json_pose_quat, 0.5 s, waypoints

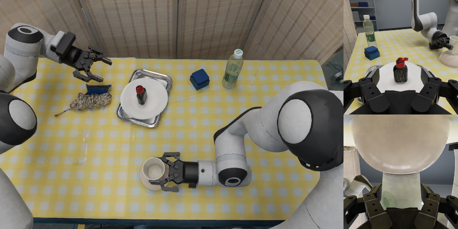R 262 38 92, 7 100 0, -100 7 1, 64. L 630 221 174, -31 -90 -31, -94 33 0, 72. Camera 126 -22 898, 40 -1 -92, -3 -100 0
{"right": {"position": [0.262, 0.038, 0.092], "rotation": [0.516, -0.480, 0.520, 0.482], "gripper": 0.064}, "left": {"position": [0.630, 0.221, 0.174], "rotation": [0.480, 0.468, -0.660, 0.340], "gripper": 0.072}}

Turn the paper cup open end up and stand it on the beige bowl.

{"right": {"position": [0.263, 0.038, 0.092], "rotation": [0.517, -0.481, 0.519, 0.482], "gripper": 0.085}}
